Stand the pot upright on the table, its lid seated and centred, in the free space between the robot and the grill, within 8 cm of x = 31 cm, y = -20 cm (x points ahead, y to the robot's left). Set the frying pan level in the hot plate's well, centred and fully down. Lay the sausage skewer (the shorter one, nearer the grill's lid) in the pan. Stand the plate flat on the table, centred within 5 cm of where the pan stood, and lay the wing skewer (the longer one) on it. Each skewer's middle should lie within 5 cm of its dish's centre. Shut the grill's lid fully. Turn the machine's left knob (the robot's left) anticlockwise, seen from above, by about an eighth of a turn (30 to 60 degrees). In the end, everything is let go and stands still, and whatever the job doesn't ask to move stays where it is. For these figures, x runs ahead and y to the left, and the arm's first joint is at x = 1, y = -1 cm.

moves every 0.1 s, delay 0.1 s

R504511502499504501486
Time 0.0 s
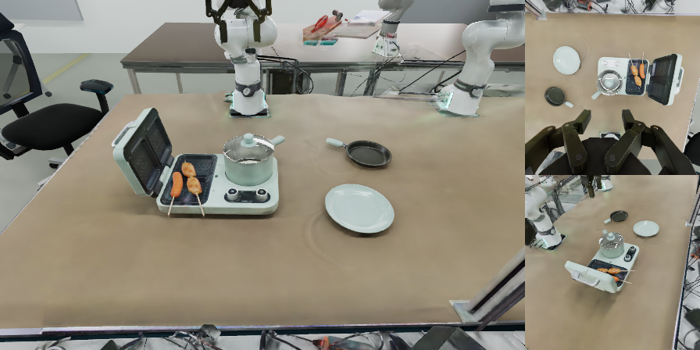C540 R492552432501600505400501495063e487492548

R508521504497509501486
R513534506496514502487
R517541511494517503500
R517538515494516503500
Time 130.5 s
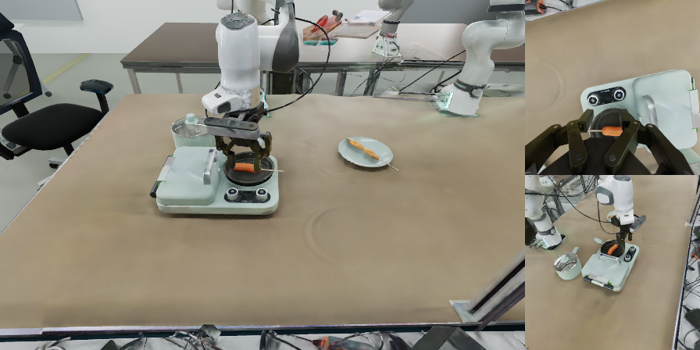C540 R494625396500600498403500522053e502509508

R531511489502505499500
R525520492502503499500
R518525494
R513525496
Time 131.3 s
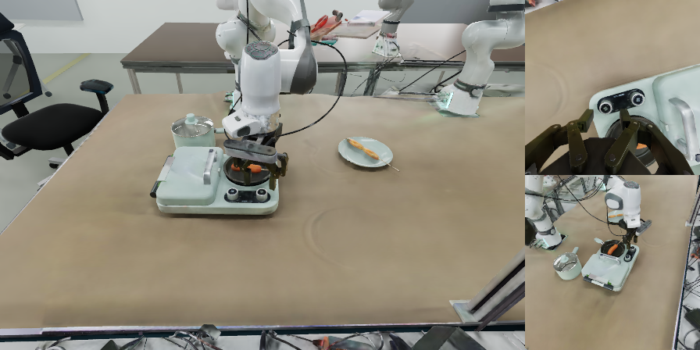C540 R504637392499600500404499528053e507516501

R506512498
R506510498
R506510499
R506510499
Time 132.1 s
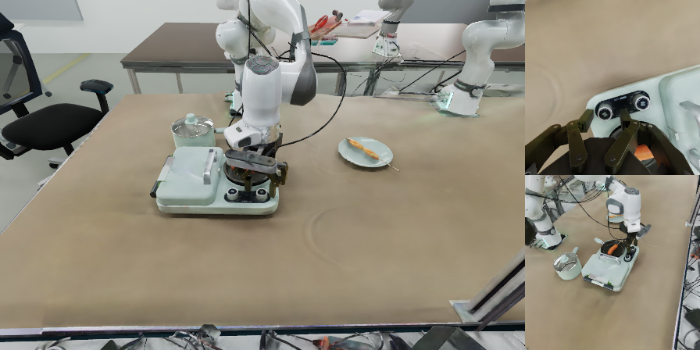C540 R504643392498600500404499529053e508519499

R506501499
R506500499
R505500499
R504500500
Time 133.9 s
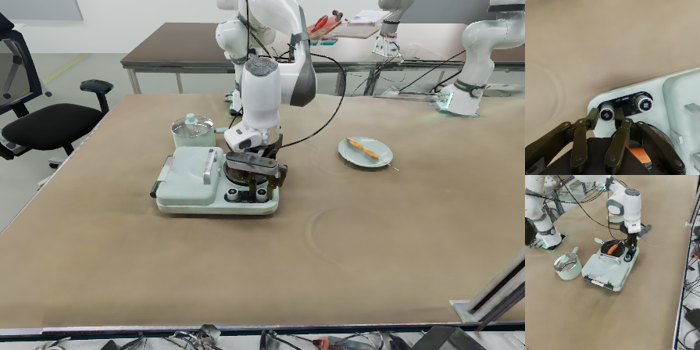C540 R505644391500600500404500528032e507519498

R502499501500500500468
R502499501
R502499501
R502499501
R502499501
R502499501500488500490
R502499501500476500490
R502499501500458500490
R502499501500445500490
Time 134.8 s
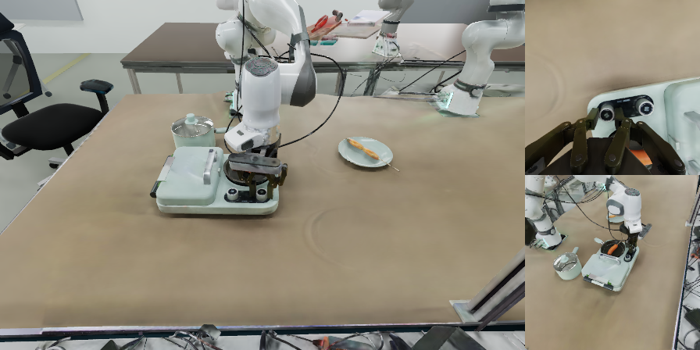C540 R505644391500600500401500513032e507519498

R501499501500445500490
R501499501500451500490
R501499501500469501490
R500499501500483501490
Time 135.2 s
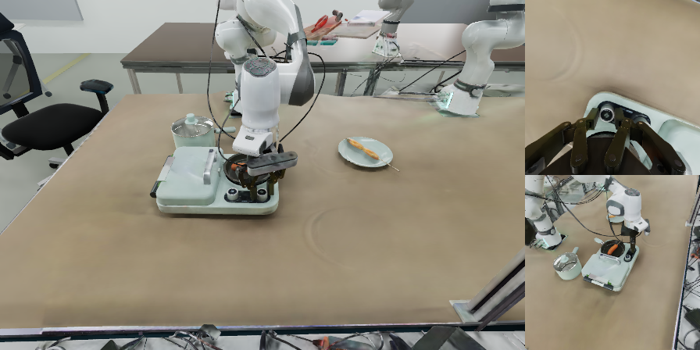C540 R505644391501600500408501461032e504519498

R500499501500492501490
R500499501500496501490
hold
R500499501500498501522
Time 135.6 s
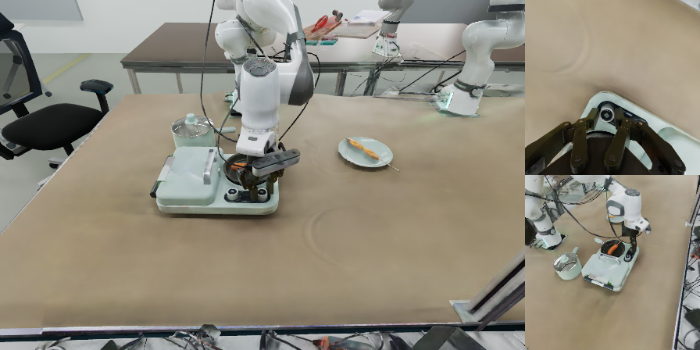C540 R505644391501600500412501453032e503519498

R500499501500498501522
R500499501500499501522
R499499501500499501516
R494499501500500502507
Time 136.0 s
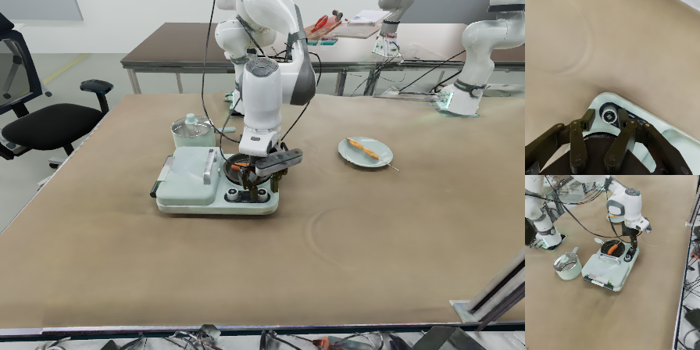C540 R507644391502600500412502452047e503519498

R491499501
R490499501
R490499501
R490499501
R490499501
R492499501
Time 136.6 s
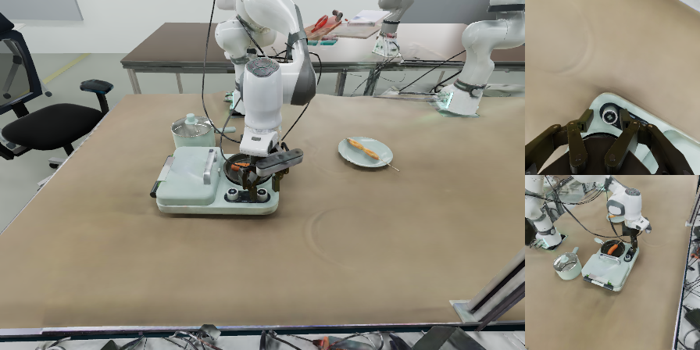C540 R507644391502600500413502452053e503519498

R496499502
R500488502
R502477502
R502461504
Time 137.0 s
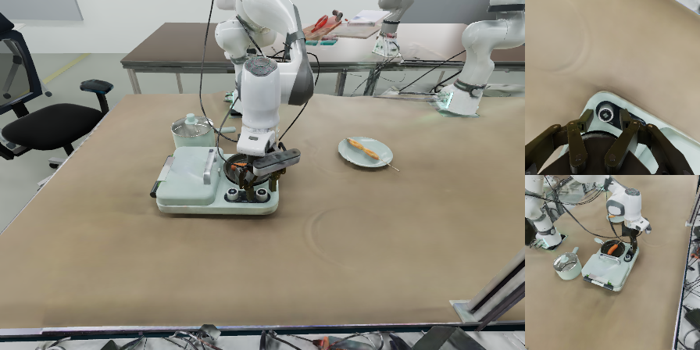C540 R505643391500600500413500452053e502518498

R502450508
R501446517
R500447525
R499452538
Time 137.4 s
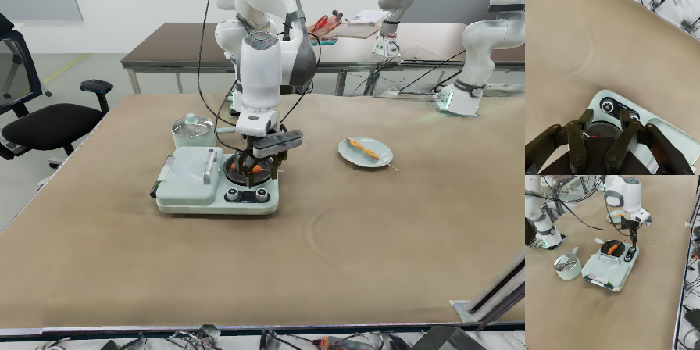C540 R505629391500600498413500451053e501513503

R499456550
R500462554
R500466554
R500478542
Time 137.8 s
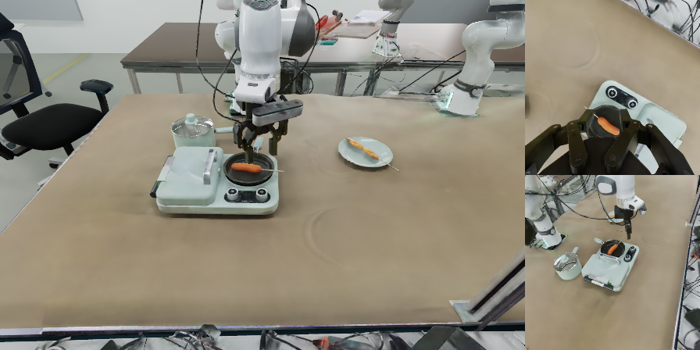C540 R505617399500600498413499451053e498505513

R500489529
R500499517
R500504510
R500506507
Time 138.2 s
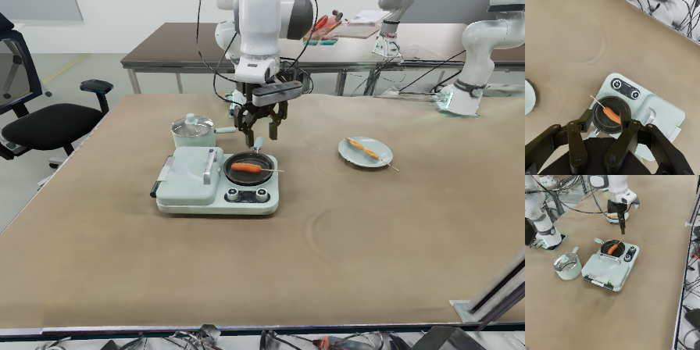C540 R505610408501600499413500451053e496499522

R500504505
R500503504
R500503504
R500503504
R500503504
R500503503
R500503503
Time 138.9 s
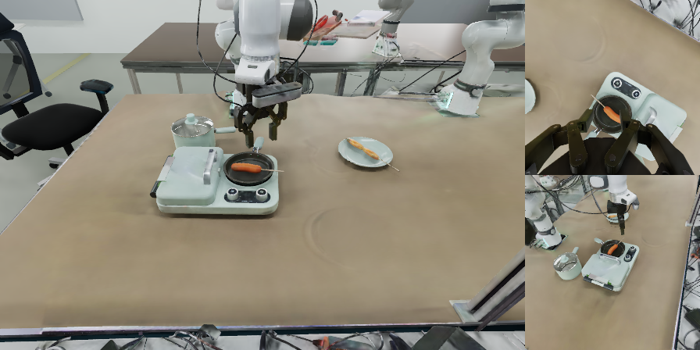C540 R505611408501600499413500451053e496499522

R500502503
R501502503
R500502503
R500502503
R500502502
R500502502
R500502502
R500502502
R501502502
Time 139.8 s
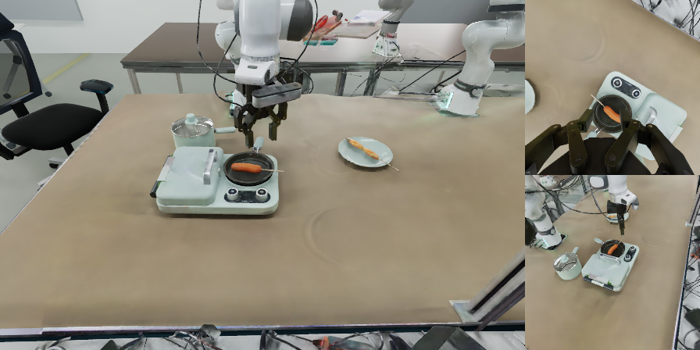C540 R505611409500600499412500452053e496499522

R501501502
R501501502
hold
hold
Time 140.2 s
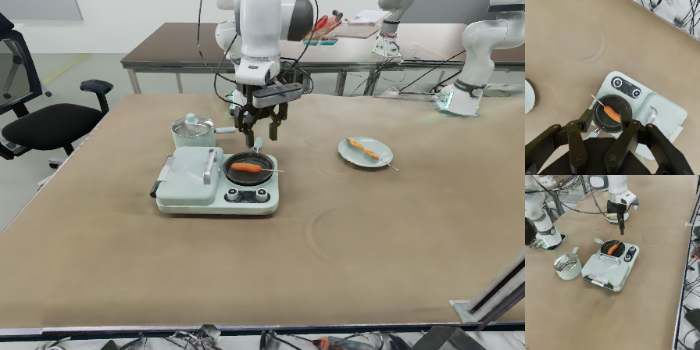C540 R505611409500600500412500452053e496499522

hold
hold
hold
hold
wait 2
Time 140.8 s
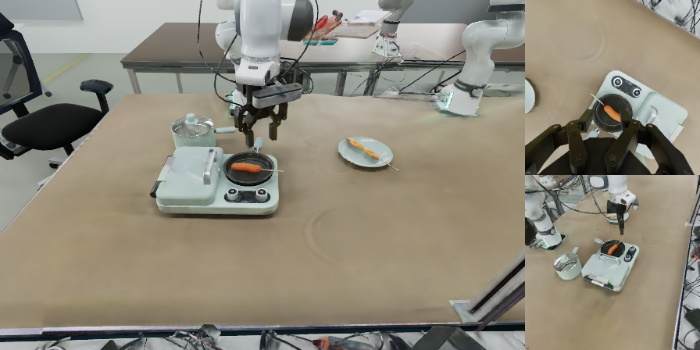C540 R505611409500600500412500452053e496499522

hold
hold
hold
hold
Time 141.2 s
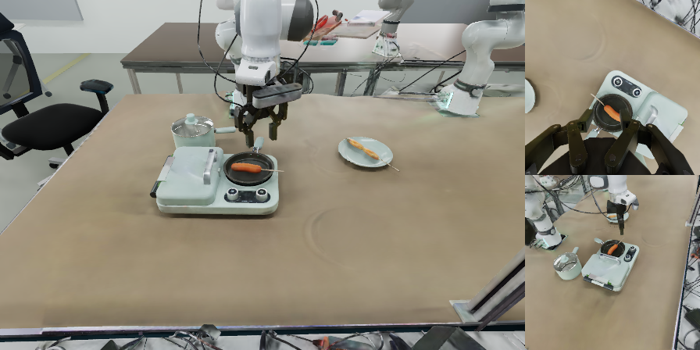C540 R505611409500600500412500452053e496499522

hold
hold
hold
hold
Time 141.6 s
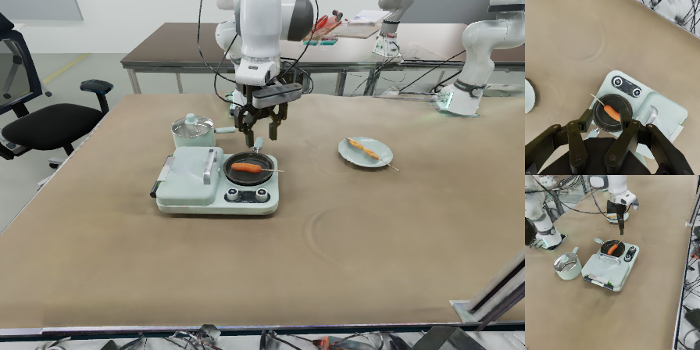C540 R505611409500600500412500452053e496499522

done
